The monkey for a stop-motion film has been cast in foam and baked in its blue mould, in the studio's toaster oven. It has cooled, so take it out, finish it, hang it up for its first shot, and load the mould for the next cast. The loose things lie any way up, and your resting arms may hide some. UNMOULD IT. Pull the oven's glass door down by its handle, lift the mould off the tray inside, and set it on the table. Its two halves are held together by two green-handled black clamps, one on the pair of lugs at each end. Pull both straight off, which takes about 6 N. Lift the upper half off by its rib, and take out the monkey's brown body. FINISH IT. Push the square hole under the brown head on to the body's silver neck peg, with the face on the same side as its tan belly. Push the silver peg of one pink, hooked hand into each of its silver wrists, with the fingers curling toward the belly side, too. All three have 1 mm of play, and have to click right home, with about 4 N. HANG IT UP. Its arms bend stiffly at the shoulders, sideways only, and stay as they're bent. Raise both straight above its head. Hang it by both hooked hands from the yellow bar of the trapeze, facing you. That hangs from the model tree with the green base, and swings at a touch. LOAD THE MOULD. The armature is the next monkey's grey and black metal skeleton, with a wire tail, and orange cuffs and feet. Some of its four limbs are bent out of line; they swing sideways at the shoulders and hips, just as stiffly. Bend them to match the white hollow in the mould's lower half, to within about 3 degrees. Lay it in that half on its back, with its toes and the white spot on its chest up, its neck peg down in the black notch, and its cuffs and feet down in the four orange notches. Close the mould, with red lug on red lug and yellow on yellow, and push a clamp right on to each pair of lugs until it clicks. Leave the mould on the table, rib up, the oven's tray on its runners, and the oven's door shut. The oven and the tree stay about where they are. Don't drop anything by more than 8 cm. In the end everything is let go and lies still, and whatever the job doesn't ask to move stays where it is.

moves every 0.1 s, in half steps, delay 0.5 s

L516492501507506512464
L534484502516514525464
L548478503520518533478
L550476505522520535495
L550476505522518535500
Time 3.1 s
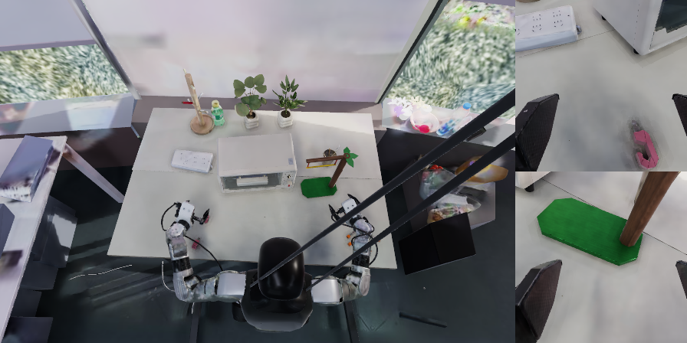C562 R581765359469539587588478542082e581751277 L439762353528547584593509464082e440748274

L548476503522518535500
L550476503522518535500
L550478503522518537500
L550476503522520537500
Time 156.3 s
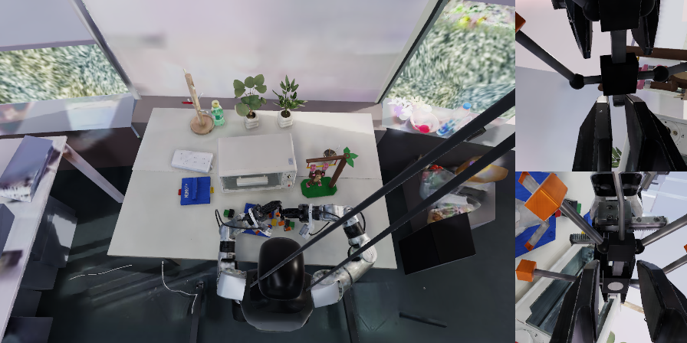C562 R518737336407535512464408488025e583730297 L519737345584462539534592517008e469763291

hold
hold
R502500502
R502502504
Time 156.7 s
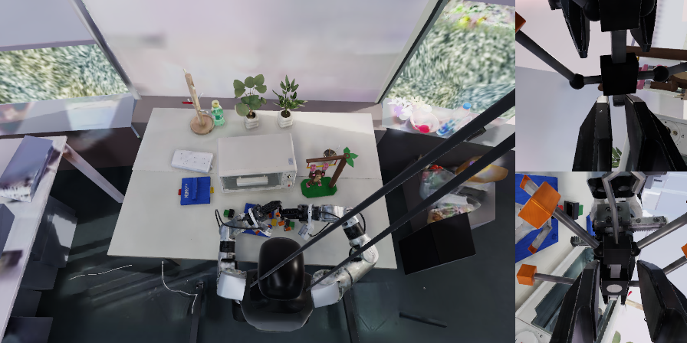C562 R518737336408536513462408491025e584730297 L519737345584462539534592517008e469763291

R502502504
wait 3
R498502500
R496500498
R498500498
hold
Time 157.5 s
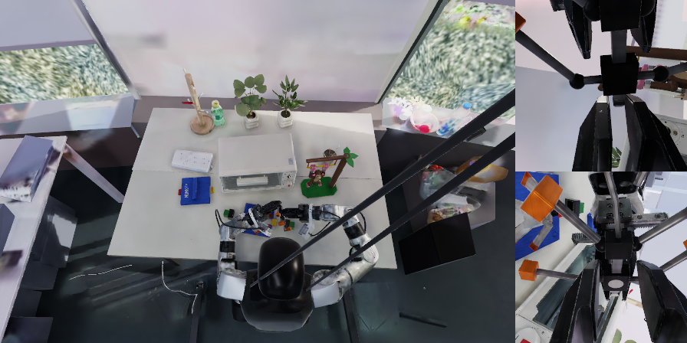C562 R518737336408537513462408492025e584729297 L519737345584462539534592517008e469763291

hold
hold
R500500500500500500476
R500502500500500500476
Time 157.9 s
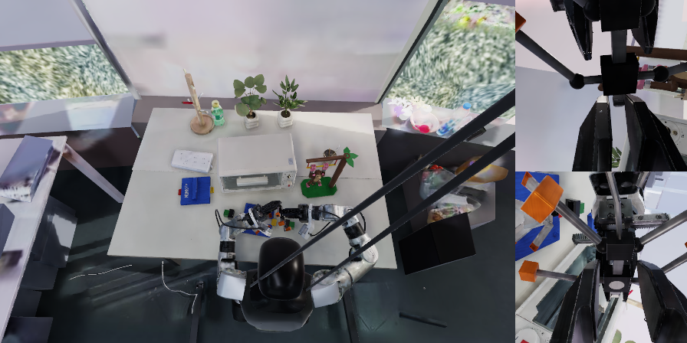C562 R518737336408537513462408491025e584730297 L519737345584462539534592517008e469763291

R500500500500500500482
R500500500500500500482
R500500500500500500482
hold
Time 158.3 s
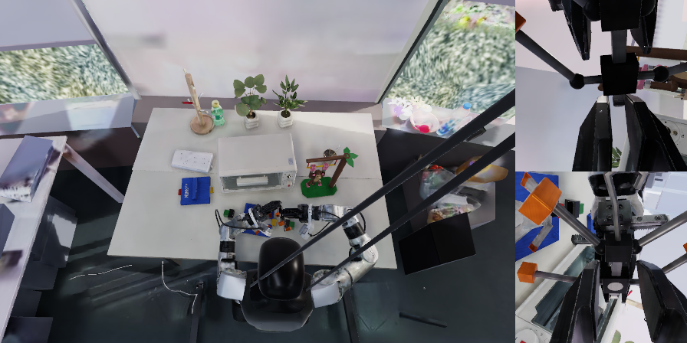C562 R518737336408537513462408491025e584730297 L519737345584462539534592517008e469763291

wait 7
R500500500500500500514
R500500500500500500505
hold
hold
hold
hold
hold
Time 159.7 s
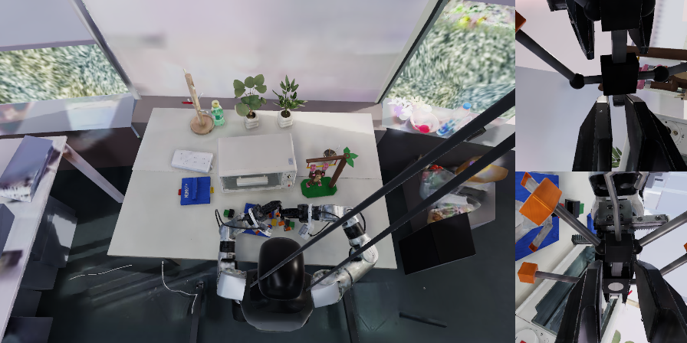C562 R518737336408537513462408491024e584730297 L519736345584462539534592517008e469763291

R500500504
R500500506500502500500
R503498510
R503498510504504500500
R502498508504502500477
R500498504502500500477
R500498502500500500482
